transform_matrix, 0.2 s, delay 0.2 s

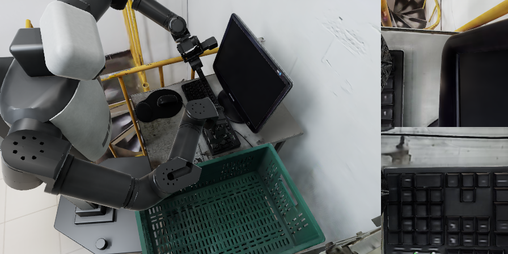R 489 33 48, 15 7 -99, 95 27 16, 0. L 461 451 49, 33 10 -94, 27 -96 -1, 0. Camera 330 -477 999, 4 55 -84, 100 -7 0
right matrix: -0.278 0.950 0.146 0.489 0.960 0.270 0.070 0.033 0.027 0.159 -0.987 0.048; gripper: 0.000
left matrix: 0.904 0.272 0.331 0.461 0.254 -0.962 0.099 0.451 0.345 -0.006 -0.938 0.049; gripper: 0.000

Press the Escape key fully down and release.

right matrix: -0.277 0.950 0.145 0.489 0.961 0.269 0.070 0.033 0.028 0.159 -0.987 0.048
left matrix: 0.904 0.273 0.330 0.461 0.254 -0.962 0.100 0.451 0.344 -0.006 -0.939 0.042
